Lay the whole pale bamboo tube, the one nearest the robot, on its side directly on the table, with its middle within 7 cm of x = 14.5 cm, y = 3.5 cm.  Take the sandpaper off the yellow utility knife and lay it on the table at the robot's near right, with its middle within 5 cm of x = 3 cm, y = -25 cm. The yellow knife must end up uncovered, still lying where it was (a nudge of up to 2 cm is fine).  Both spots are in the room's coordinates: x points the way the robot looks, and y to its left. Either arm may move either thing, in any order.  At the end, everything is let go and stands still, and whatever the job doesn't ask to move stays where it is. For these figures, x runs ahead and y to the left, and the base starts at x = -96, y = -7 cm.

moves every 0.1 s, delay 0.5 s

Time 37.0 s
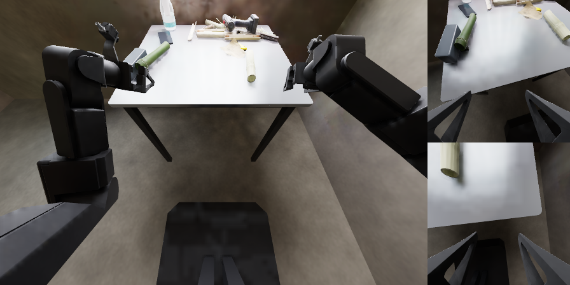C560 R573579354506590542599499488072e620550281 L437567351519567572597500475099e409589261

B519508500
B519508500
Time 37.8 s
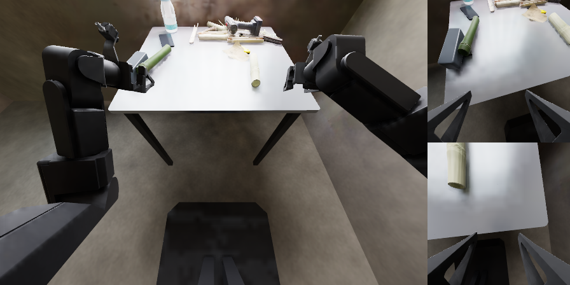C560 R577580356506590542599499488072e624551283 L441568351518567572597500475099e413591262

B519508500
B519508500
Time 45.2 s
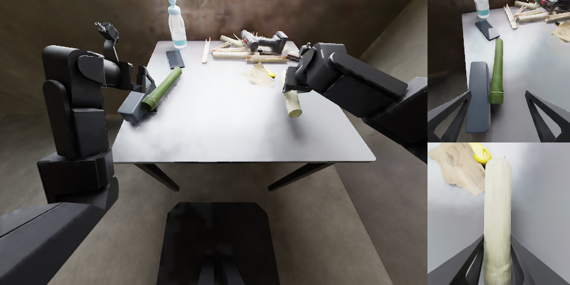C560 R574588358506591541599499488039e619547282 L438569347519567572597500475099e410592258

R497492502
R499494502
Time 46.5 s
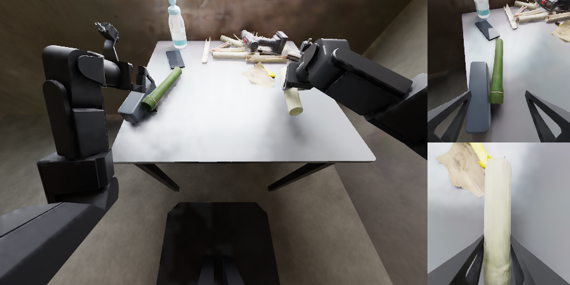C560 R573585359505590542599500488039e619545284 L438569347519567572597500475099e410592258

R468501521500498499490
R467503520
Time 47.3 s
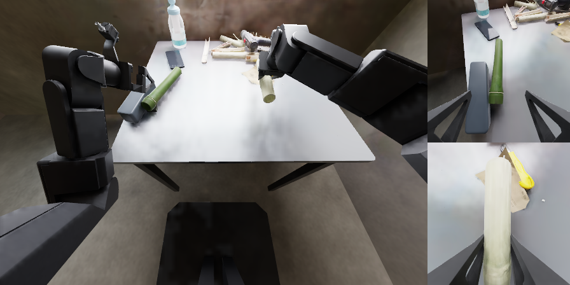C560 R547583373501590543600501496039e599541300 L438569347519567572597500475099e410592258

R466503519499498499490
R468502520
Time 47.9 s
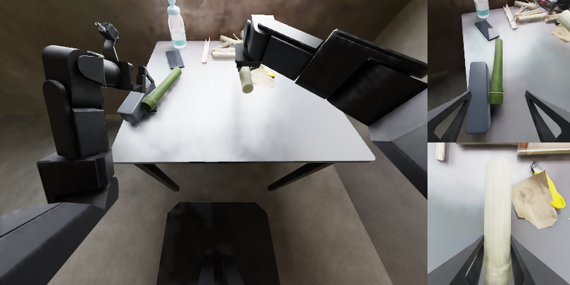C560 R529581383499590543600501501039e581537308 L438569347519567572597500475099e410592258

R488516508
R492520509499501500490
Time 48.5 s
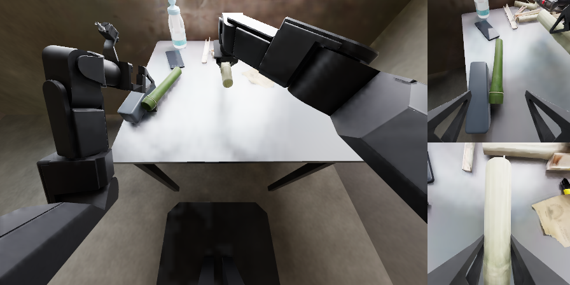C560 R511584394498590544600500505039e558534313 L438569347519567572597500475099e410592258

R495527493496500500490
R494527492496500500490
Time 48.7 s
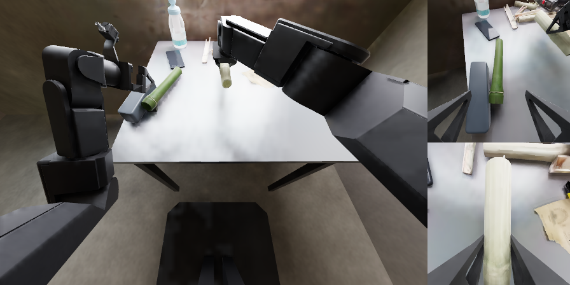C560 R510585395498590544600500505039e556534313 L438569347519567572597500475099e410592258

R496524493
R496524493497500499490
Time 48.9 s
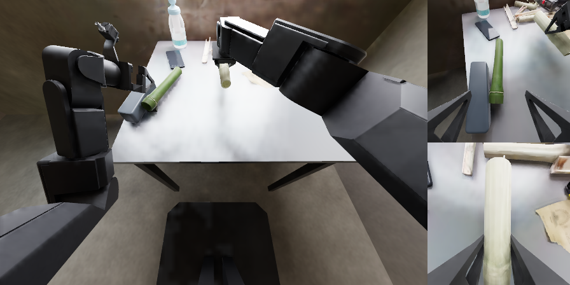C560 R511586397498589546600500504039e554534313 L438569347519567572597500475099e410592258

R496524493497500499490
R496524493497500500490
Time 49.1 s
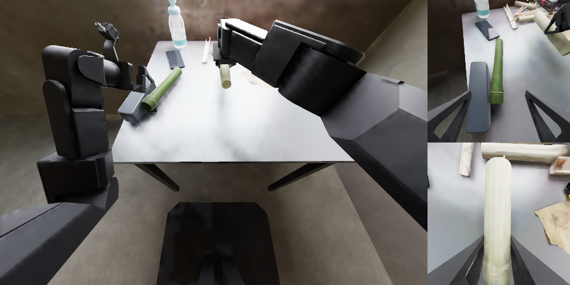C560 R511588397498589545600500505039e554535312 L438569347519567572597500475099e410592258

R496524493497499500490
R497522492497500500490
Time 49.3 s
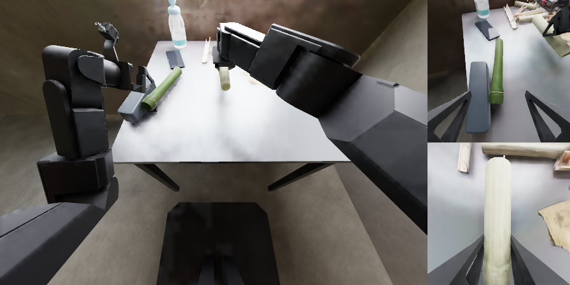C560 R511590397498589545600500504039e553536312 L438569347519567572597500475099e410592258

R496518492497501500490
R494515492497500500490
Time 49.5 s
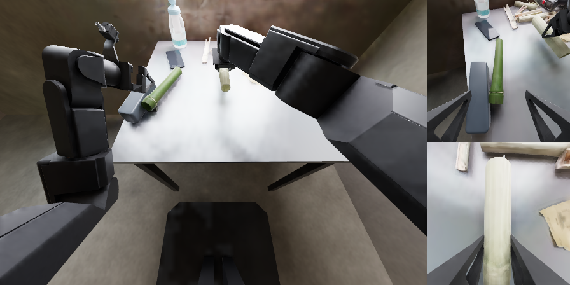C560 R511591397498589545600500504039e553536312 L438569347519567572597500475099e410592258

R494514493
R494514493
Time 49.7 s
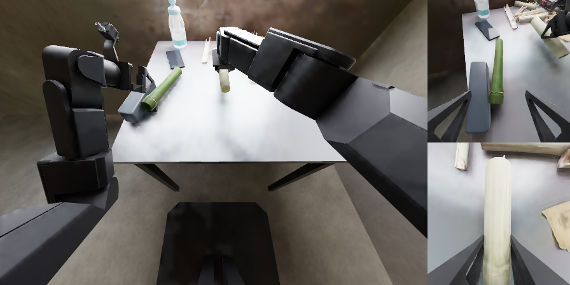C560 R511593397498589545600500505039e552537312 L438569347519567572597500475099e410592258

R495514493
R497512494
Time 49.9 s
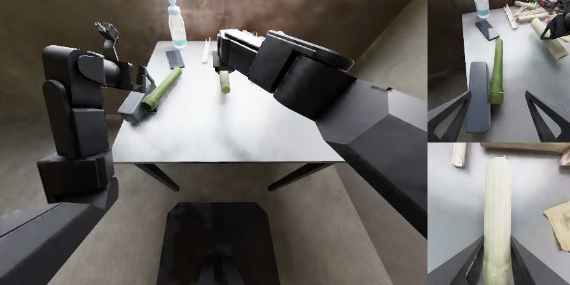C560 R511594397498589545600500505039e552537312 L438569347519567572597500475099e410592258

R499508496
R500503499
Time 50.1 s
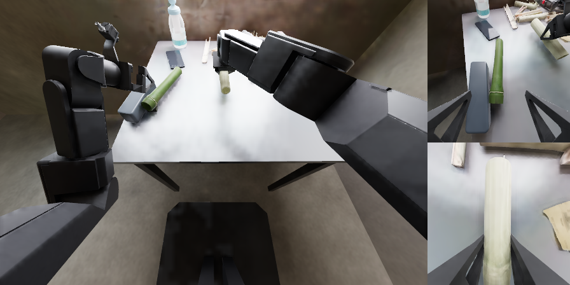C560 R511594397498589545600500505039e552538312 L438569347519567572597500475099e410592258

hold
hold
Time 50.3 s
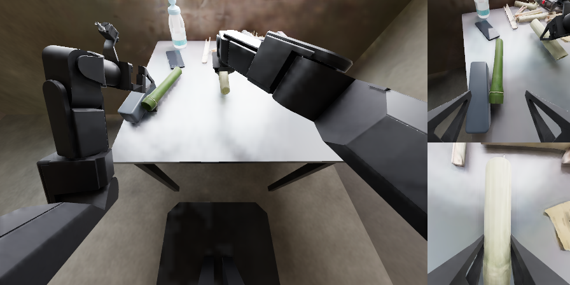C560 R510595396498590544600500505039e551538312 L438569347519567572597500475099e410592258

hold
hold
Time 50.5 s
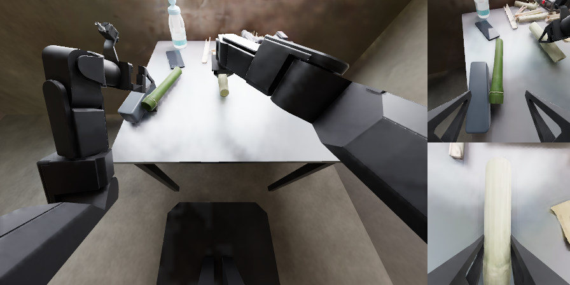C560 R509597395498590543600500505039e551539312 L438569347519567572597500475099e410592258

R500500500500500500528
R500500500500500500528
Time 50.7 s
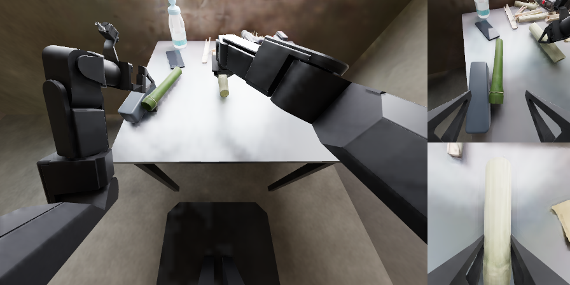C560 R510597395498590543600500505039e551539312 L438569347519567572597500475099e410592258

R500500500500500500524
R500500500500500500506
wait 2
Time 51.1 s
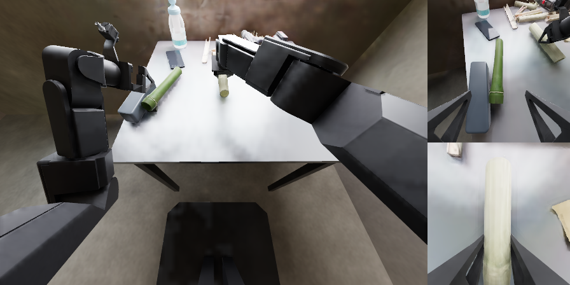C560 R509597395498590543600500505041e551539312 L438569347519567572597500475099e410592258

hold
hold
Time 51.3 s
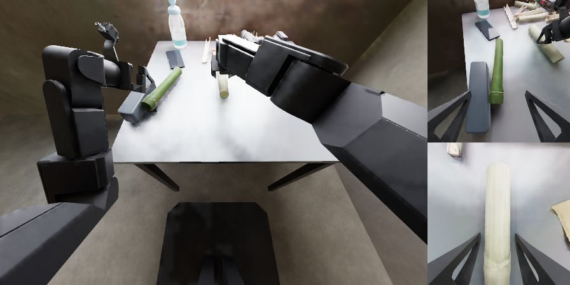C560 R509597395498590543600500505064e551539312 L438569347519567572597500475099e410592258

hold
hold
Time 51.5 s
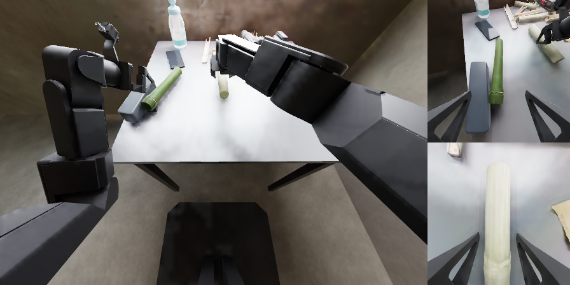C560 R509597395498590543600500505065e551539312 L438569347519567572597500475099e410592258

hold
R500490497
R500479495
R504463495502496500500
R513452496503495500500
R529460505506492499474
R535477510507488499474
R537496506504491499486
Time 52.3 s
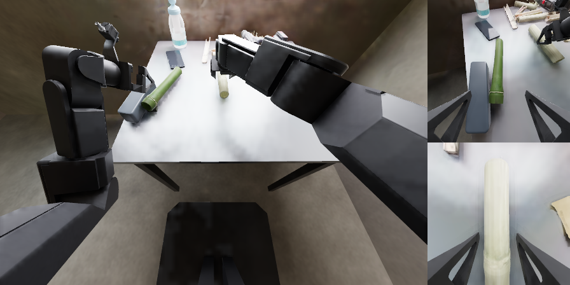C560 R509596393498591540600501503065e553539312 L438569347519567572597500475099e410592258

R539502505502492499500
R535507503501489500500
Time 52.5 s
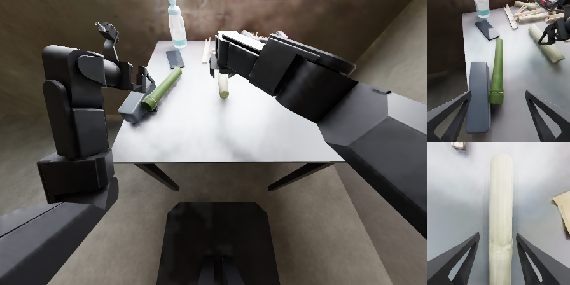C560 R510591390496592538600502506065e558538312 L438569347519567572597500475099e410592258

R536510503501492500500e529509491
R537512502501494499500e526509491
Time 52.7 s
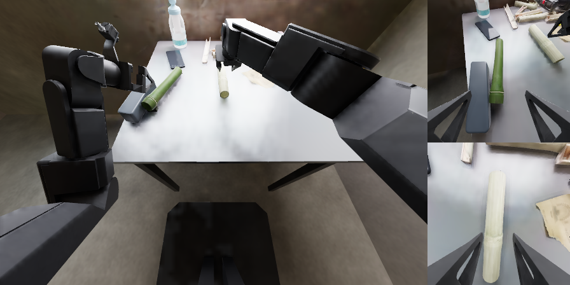C560 R516585392493590542599501515037e566536312 L438569347519567572597500475099e410592258

R532511502501494500500
R530508503500496500500
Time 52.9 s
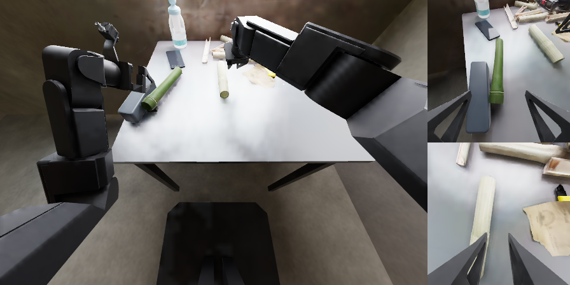C560 R523585394490590544598500522037e573536311 L438569347519567572597500475099e410592258

R529507503500498499500
R525506503500499499500
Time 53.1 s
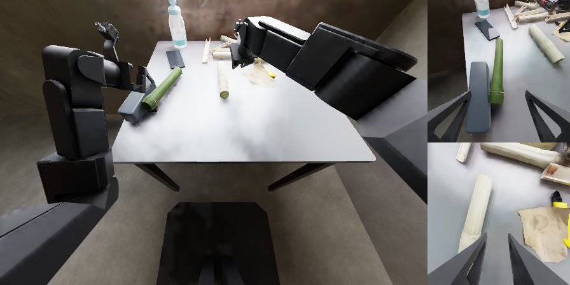C560 R529586395487589544596500529037e578537309 L438569347519567572597500475099e410592258

R522506502500499499500
R520505502500499499500
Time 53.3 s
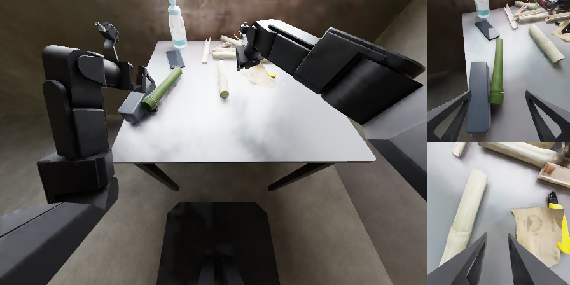C560 R532587395484588544594500534037e581538308 L438569347519567572597500475099e410592258

R519505501
R519504501500500500500
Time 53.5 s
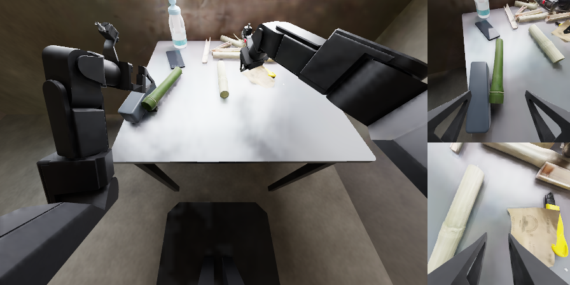C560 R536588396482588544592499539037e584537307 L438569347519567572597500475099e410592258

R518504501
R519505502499500499500
